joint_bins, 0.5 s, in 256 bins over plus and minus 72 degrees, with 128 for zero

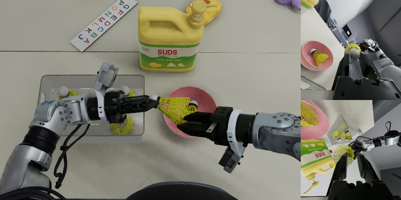R joints -100 -77 101 -20 -70 -12 -18, 266 -22 186, 20 84 -51, -74 47 48, 21. L joints -50 43 -32 32 -83 46 -67, 305 41 180, 12 -98 16, -53 7 84, 20. Camera 77 31 742, 38 3 -92, 8 -100 0

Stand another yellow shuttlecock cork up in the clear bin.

120 137 130 131 154 114 168 81 119 170 123 111 150 138 127 42
